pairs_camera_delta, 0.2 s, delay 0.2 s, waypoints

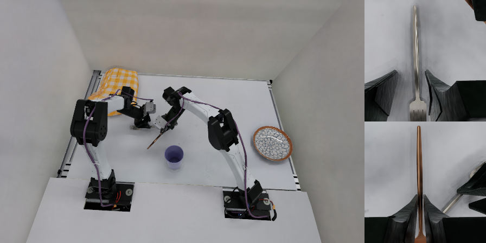R -100 54 960, -59 75 29, -76 -64 12, 7. L -178 9 1036, 72 33 60, 7 84 -54, 42. Camera 914, 2 -53 -85

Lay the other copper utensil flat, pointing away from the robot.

R: position x=+0 y=-1 z=+0 rotation rx=+0.3 ry=-0.1 rz=+0.3 grip=-7 | L: position x=-3 y=+6 z=+14 rotation rx=+0.4 ry=+0.1 rz=+0.0 grip=+1
